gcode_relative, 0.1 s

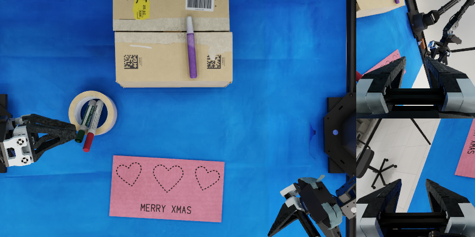R -212 -212 168, -60 71 -36, 75 34 -57, 40. L 8 178 233, 18 -95 -25, -27 -29 92, 31. Camera 10 -4 851, 3 -2 -100, 0 -100 2

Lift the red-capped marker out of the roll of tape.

T1 G91 G1 X0.0 Y0.0 Z0.0 A0.0 B0.0 C0.0 S40.3
T2 G91 G1 X-1.1 Y1.4 Z-6.1 A1.1 B3.6 C1.4 S29.8
